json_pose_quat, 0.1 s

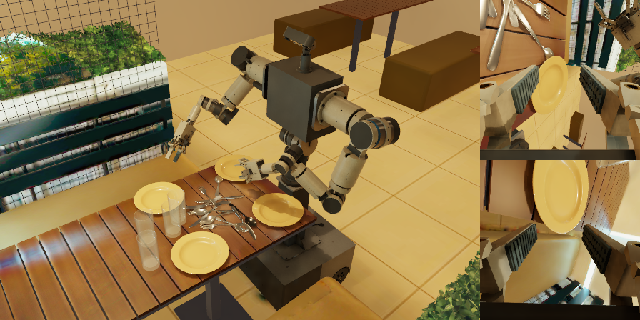R 529 -287 131, 69 25 -67, 63 23 74, 53. L 334 -5 149, 7 -84 -53, 5 -53 85, 48. Camera 1206 1304 1285, -46 -69 -56, -83 56 0
{"right": {"position": [0.529, -0.287, 0.131], "rotation": [0.231, 0.526, 0.749, 0.331], "gripper": 0.053}, "left": {"position": [0.334, -0.005, 0.149], "rotation": [0.484, 0.874, 0.038, 0.020], "gripper": 0.048}}

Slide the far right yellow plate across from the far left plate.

{"right": {"position": [0.527, -0.290, 0.137], "rotation": [0.234, 0.524, 0.748, 0.334], "gripper": 0.075}, "left": {"rotation": [0.484, 0.874, 0.039, 0.020], "gripper": 0.050}}
